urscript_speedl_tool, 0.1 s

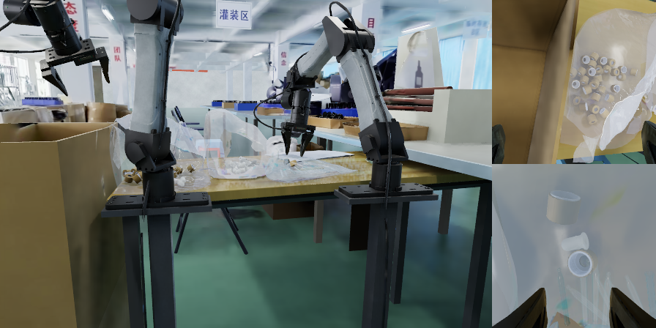R 157 168 1093, -13 98 -12, 99 14 8, 46. L -387 -37 843, 8 81 58, 90 -30 31, 97. Camera 220, 0 19 98, 100 0 0

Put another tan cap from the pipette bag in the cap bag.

speedl(in_tool([0.000, 0.000, 0.000, -0.01, 0.00, -0.02]), a=5) # right
rq_move(135) # right
speedl(in_tool([0.000, 0.000, 0.000, 0.00, 0.00, 0.00]), a=5) # left
rq_move(0) # left
